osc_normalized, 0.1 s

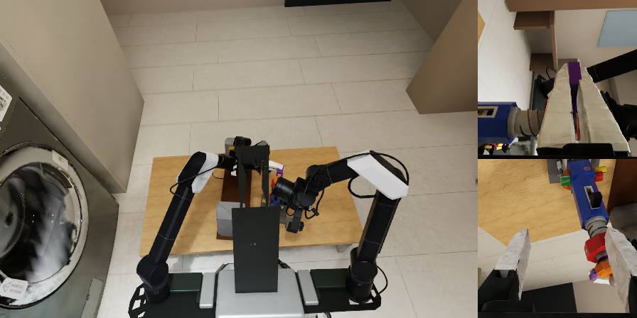R 211 -137 544, 32 4 -95, 23 97 12, 62. L 374 -112 533, -23 -97 1, -2 2 100, 9. Camera -189 39 1439, 56 1 -83, -3 -100 -3

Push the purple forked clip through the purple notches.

[0.089, 0.046, -0.009, -0.068, -0.076, 0.002, -0.23, 0.000, 0.000, 0.000, 0.000, 0.000, 0.000, 1.00]
